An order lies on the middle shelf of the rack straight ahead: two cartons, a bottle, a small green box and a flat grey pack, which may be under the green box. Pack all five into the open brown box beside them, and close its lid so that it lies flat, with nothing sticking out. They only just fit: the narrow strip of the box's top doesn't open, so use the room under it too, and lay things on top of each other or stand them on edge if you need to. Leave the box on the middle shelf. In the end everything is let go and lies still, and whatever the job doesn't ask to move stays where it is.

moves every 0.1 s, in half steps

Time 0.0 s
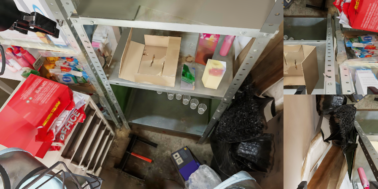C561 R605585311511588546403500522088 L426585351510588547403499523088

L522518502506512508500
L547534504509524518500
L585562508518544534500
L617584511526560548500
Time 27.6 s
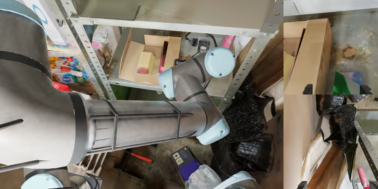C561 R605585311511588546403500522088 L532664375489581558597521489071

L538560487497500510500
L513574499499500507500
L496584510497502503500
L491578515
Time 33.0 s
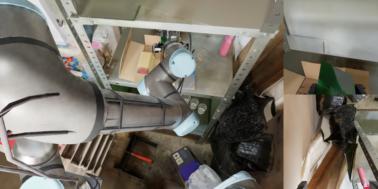C561 R605585311511588546403500522088 L510656404493557582600505506058

L375562622493490483490
L405574600486492486490
L431578580480492489490
L457562552484494492490
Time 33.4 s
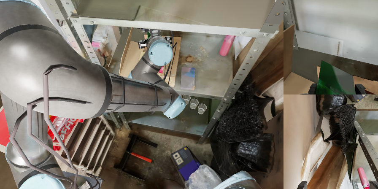C561 R605585311511588546403500522088 L497663417493561579600499509058

L474544532488496496490
L485528517493498499490
L492516507
L495510504
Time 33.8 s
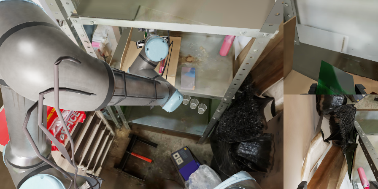C561 R605585311511588546403500522088 L495667420493564576599498511058

L498506501
L498506501
L498504501
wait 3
L501518508491486495490
L502534516484472492490
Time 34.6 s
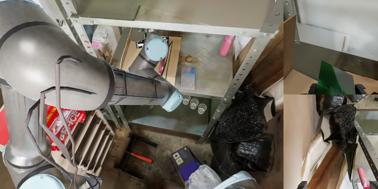C561 R605585311511588546403500522088 L495668420492565575599498512058

L500562515467470488490
L498584512453474485490
L498582505451482486490
L498574501452490487490
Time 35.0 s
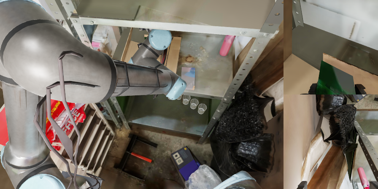C561 R605585311511588546403500522088 L495677422488577563597496523058

L499550498466494490490
L498530496478498494490
L499516498488500496490
L499508498493500499490
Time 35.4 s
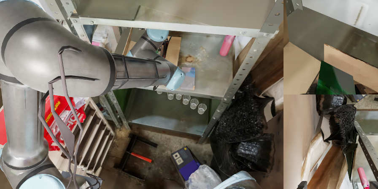C561 R605585311511588546403500522088 L495681422490584553597495525058

L499504498
hold
hold
hold
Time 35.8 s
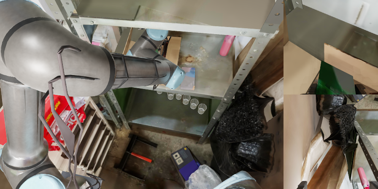C561 R605585311511588546403500522088 L494682422490585552597495525058

hold
L500500500500500500514
L500500500500500500513
L500500500500500500513
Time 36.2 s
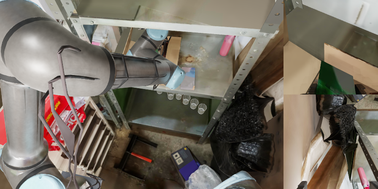C561 R605585311511588546403500522088 L494682422490585552597496525059

L500500500500500500513
L496474502517500504510
L493450503533500506500
L504426500546504507500
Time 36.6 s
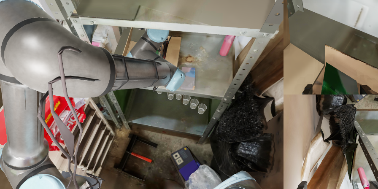C561 R605585311511588546403500522088 L494680422489582557597495525071

L516408498554510506500
L553402487556524505500
L589400479558538504500
L628408469552552505500
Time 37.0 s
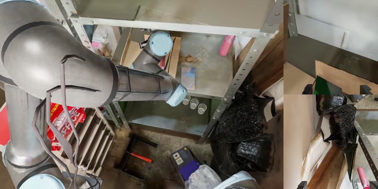C561 R605585311511588546403500522088 L500669421494566574599493515071

L655416462547560504500
L675434457537564506500
L686446452530566505500
L694458451522566506500
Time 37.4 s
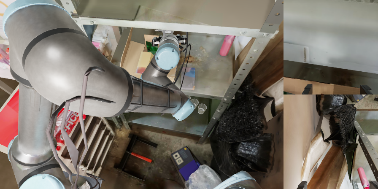C561 R605585311511588546403500522088 L520660417513553584599495488071

L700464450518566506500
L701472452513566505500
L699478453510566504500
L683484457508564503500
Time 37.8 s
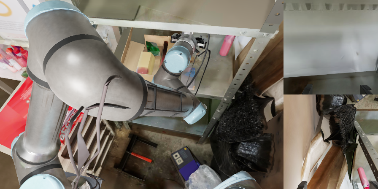C561 R605585311511588546403500522088 L544657411535549580592498461071

L671488463506560504500
L643492469505552502500
L622496476503546503500
L584498483503532501500
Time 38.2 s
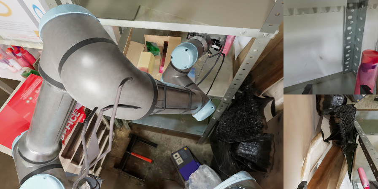C561 R605585311511588546403500522088 L562656408551548571581501441071

L554500489501520502500
L528500495500512500500
L514500498
L506500500
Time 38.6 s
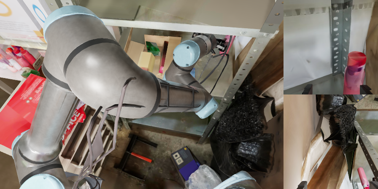C561 R605585311511588546403500522088 L567656407556548567577501436071

hold
hold
hold
hold
L524502495500508500490
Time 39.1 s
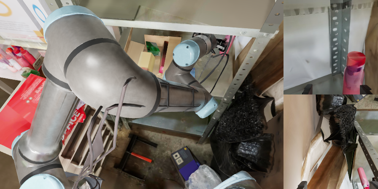C561 R605585311511588546403500522088 L567656407557548567576501435071

L548504491498516501490
L569514495495522504490
L584522500492526506490
L580540515490522508500
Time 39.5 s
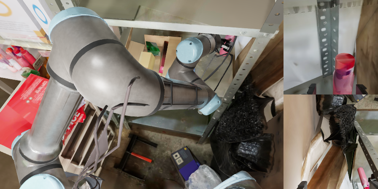C561 R605585311511588546403500522088 L574657406561550562571500429061

L572554529489516509500
L557556533490510508500
L543554532492506507500
L529540523494502507500
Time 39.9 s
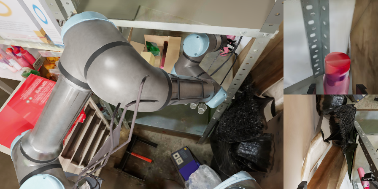C561 R605585311511588546403500522088 L582663410563554556567500426061

L517526515
L509514507
L504508505
L501504502
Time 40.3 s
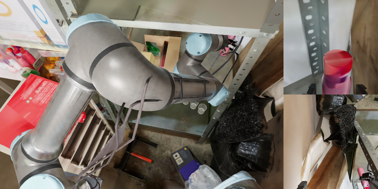C561 R605585311511588546403500522088 L583665411562556555567500426061

hold
hold
hold
hold
L500500500500500500460
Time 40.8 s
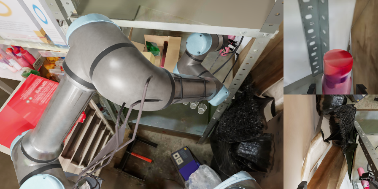C561 R605585311511588546403500522088 L583666411562556555567500426061

L500498500500500500460
L500498500500500500460
hold
L500498500500500500460
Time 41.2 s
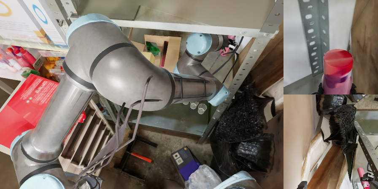C561 R605585311511588546403500522088 L583666411562556555567500426035

L500498500500500500465
L497478499512506497466
L496458500525510492466
L471448488545526503490
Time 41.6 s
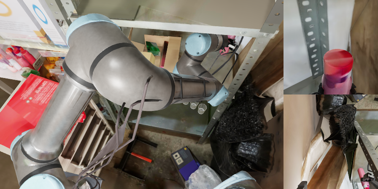C561 R605585311511588546403500522088 L583664411563554556565503424035

L448444478563540515490
L419456466576554538490
L398466457588562557490
L383478451591566575490
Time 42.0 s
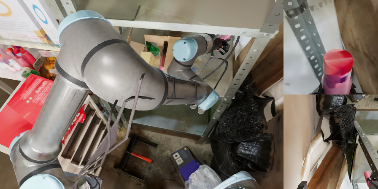C561 R605585311511588546403500522088 L575659408568545557547533418035

L373486448594566587490
L367490449591564597490
L360494449590562604490
L354496450586560610490
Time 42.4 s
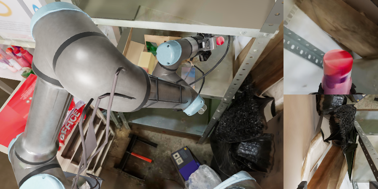C561 R605585311511588546403500522088 L559658402565549558504573432035

L348498452581558614490
L344498456575558619490
L343500459568556623490
L340500462560558627490
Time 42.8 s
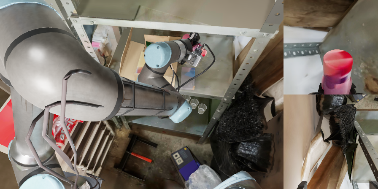C561 R605585311511588546403500522088 L541658397552559561452580463035

L337500465555558629490
L332504469547562630490
L329506473538564629490
L332514476525564619490
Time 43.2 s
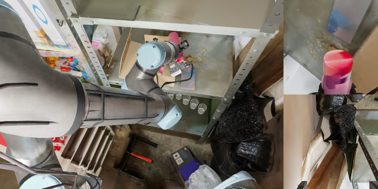C561 R605585311511588546403500522088 L521658393532569564411546495035

L338522478515560611490
L359532484504552589490
L382542486497542572490
L418534490496528547490
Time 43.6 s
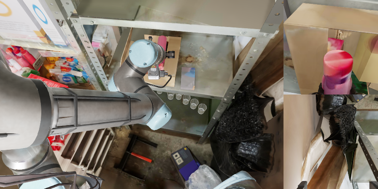C561 R605585311511588546403500522088 L504662391517577561402508517035

L448524493497518529490
L471514497497510514490
L487506499499504507490
L493502499
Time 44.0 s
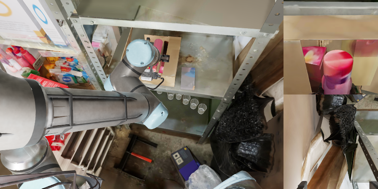C561 R605585311511588546403500522088 L499664390513579560403499522035

hold
hold
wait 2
L485516500495504509490
L470532500490508517490
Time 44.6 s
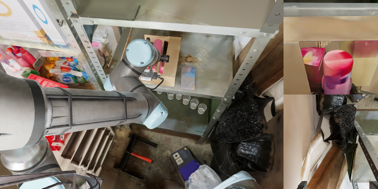C561 R605585311511588546403500522088 L498665390512580559403498523035

L470556500482510520490
L476576499478508520490
L487576499478506515490
L494570500480502510490
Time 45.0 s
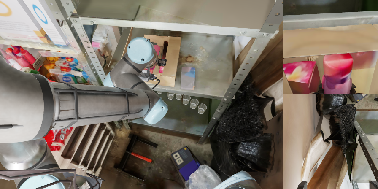C561 R605585311511588546403500522088 L495672390507585552404492526035

L498550501486502508490
L500532500491500504490
L500518500
L502510499
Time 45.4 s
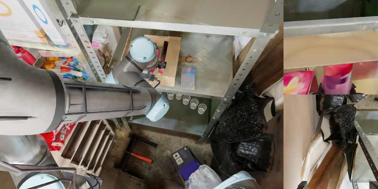C561 R605585311511588546403500522088 L494677390505587548404491527035

L502506499
L503504501
hold
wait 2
L501502502500500500514
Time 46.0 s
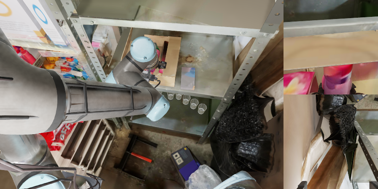C561 R605585311511588546403500522088 L495677390505588548404491527035

L500502500500500500512
L500502500500500500512
L500500500500500500512
L504468498507500497509
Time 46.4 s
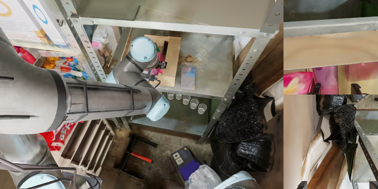C561 R605585311511588546403500522088 L495677390505588548404491527047

L507438495515500494500
L523406478520498490500
L538384461523496488500
L567390442521494487500
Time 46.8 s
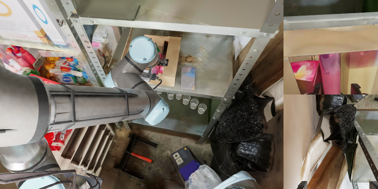C561 R605585311511588546403500522088 L497668388508584554404492526047

L592402430519492488500
L626434418515490489500
L656460410513488490500
L664494409512488493500
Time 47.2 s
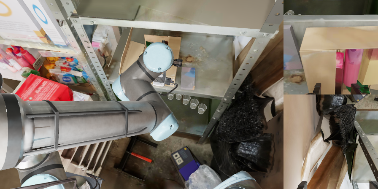C561 R605585311511588546403500522088 L511659379509580560402495521047

L663520412512488493500
L631548425510490494500
L600564438508492494500
L564554456507494495500
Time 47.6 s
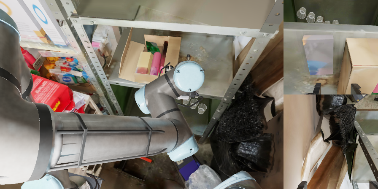C561 R605585311511588546403500522088 L528663370508577564401497517047

L537540474505496496500
L520522485
L508512493
L503508497
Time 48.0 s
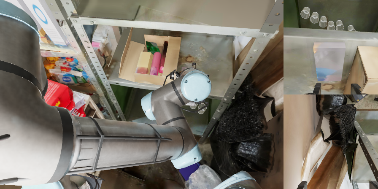C561 R605585311511588546403500522088 L531666367509576565401498515047

L501504497
hold
hold
hold
L522510495503500501530
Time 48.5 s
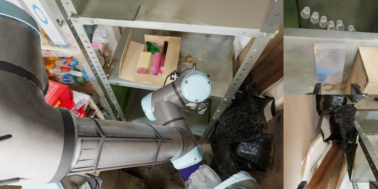C561 R605585311511588546403500522088 L531667367509575565401498515047

L545518493505500502530
L554532489507500501530
L555542486507500501530
L518552491506500500516
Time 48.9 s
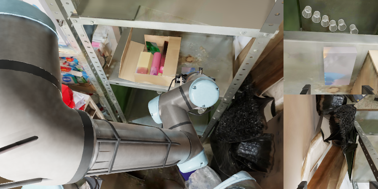C561 R605585311511588546403500522088 L537670366508574567401497515076

L483558496506498500500
L471572508504498498500
L467586515499498498500
L480582519492498497500
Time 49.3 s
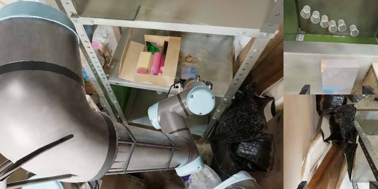C561 R605585311511588546403500522088 L535678366508573568401497514077

L489576520490496496500
L495554513490498497500
L499534509493498499500
L500518506
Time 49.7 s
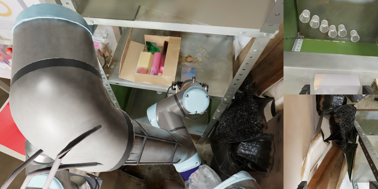C561 R605585311511588546403500522088 L533686368508575565401499513077

L502508504
L501504502
hold
hold
hold
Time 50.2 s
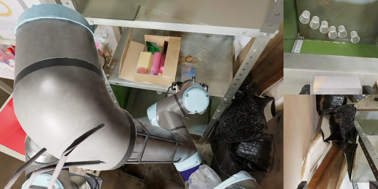C561 R605585311511588546403500522088 L534686368508576565401499513077

L501500502499500498460
L501498502499500498460
L501498502499500498460
hold
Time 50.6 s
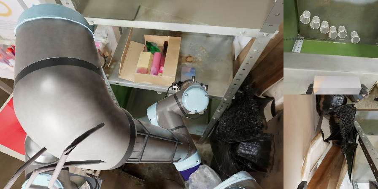C561 R605585311511588546403500522088 L534686368508576565401499513062

L500498500500500500460
L500498500500500500460
L502472499504498500460
L504446498510496503460
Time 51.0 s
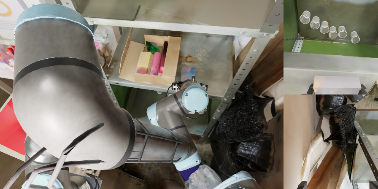C561 R605585311511588546403500522088 L533686368508576565401499513061

L508408499512496504490
L514380497513494505490
L503374503510496504490
L490376508509498505490
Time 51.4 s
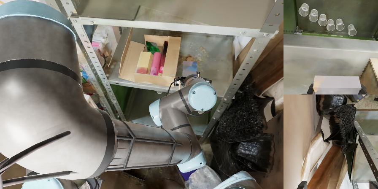C561 R605585311511588546403500522088 L534674368505573568401497511061

L462392522
L436408535502502504490
L396430553499506503490
L362448565496508502490
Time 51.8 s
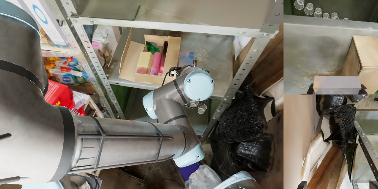C561 R605585311511588546403500522088 L528662372505572569401495512061

L342468573496510500490
L328484577497510497490
L335498572496510495490
L344506568496510495490
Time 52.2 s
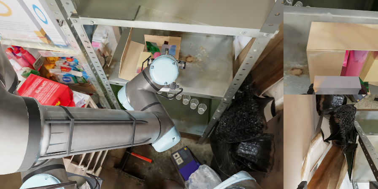C561 R605585311511588546403500522088 L508660381508573567401496516061

L369516556496508495490
L391524545497508497490
L426522530
L453518517
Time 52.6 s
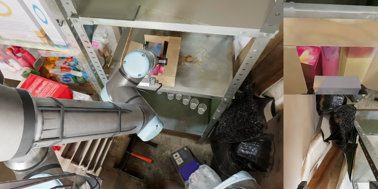C561 R605585311511588546403500522088 L495662387511574566402498519061

L473512509
L486506503
L492504501
L496502502
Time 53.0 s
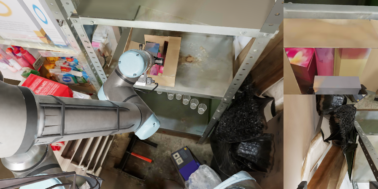C561 R605585311511588546403500522088 L492663388512574566402498520061

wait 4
L481512506502498499490
L460524512503498497490
L460552512
L465574510
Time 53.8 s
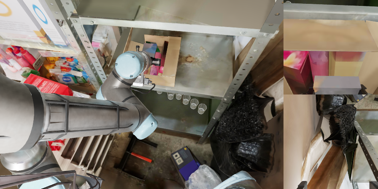C561 R605585311511588546403500522088 L489666390512574567402499519060

L479578506498500496490
L490574502
L496552500
L497534499
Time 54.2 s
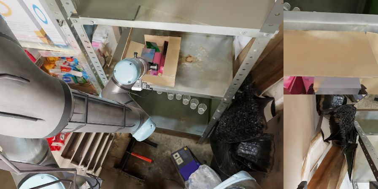C561 R605585311511588546403500522088 L487674390513574566402500519060

L497518499
L497510499
L499506498
hold
